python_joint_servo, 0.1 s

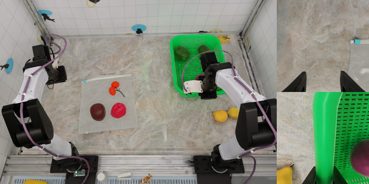R joints 10 88 62 -54 2 -82, 296 -263 98, 19 -1 -98, 98 2 19, 15. L joints 13 90 69 -43 0 1, 365 396 143, 44 11 -89, 23 -97 0, 34. Camera -177 -10 947, 50 4 -87, 1 -100 -4
right.servo_j([0.168, 1.531, 1.074, -0.936, 0.034, -1.423])
right.gripper.move(0.015)
left.servo_j([0.225, 1.563, 1.199, -0.744, -0.001, 0.013])
left.gripper.move(0.034)

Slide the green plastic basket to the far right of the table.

right.servo_j([0.001, 1.640, 1.179, -0.954, -0.010, -1.627])
right.gripper.move(0.000)
